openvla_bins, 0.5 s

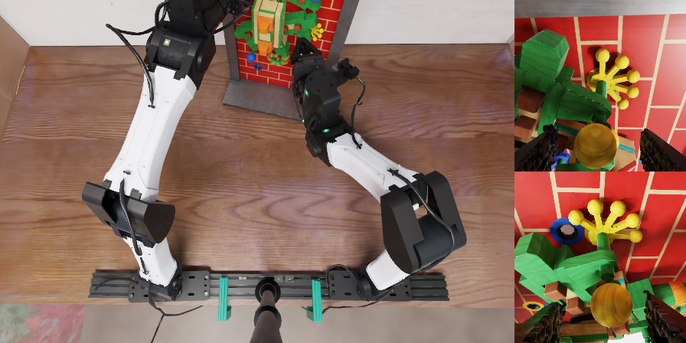R 104 -277 737, -11 -91 41, 9 40 91, 51. L -18 -379 553, 41 -84 35, 4 -37 -93, 50. Camera 873, -1 -34 -94

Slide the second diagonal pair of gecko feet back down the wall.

128 128 128 128 128 128 136 127 128 127 128 128 128 136
